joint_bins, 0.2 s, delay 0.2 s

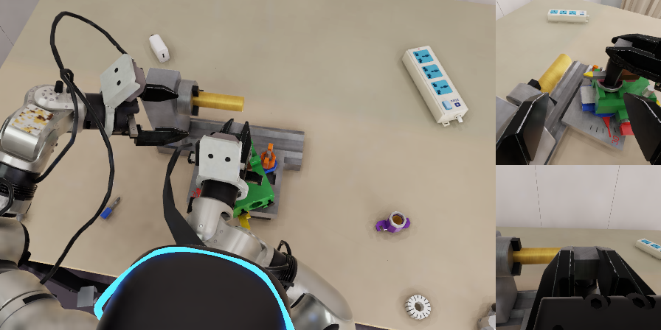R joints -55 0 51 -3 40 27 -73, 357 68 200, 100 6 -1, 6 -100 2, 19. L joints -52 67 -15 8 -50 40 -58, 348 162 207, 49 -76 -43, -84 -55 2, 70. Camera 46 -38 710, 44 13 -89, 28 -96 0

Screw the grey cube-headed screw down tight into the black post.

132 100 126 107 140 125 163 117 128 128 128 128 128 128 128 218
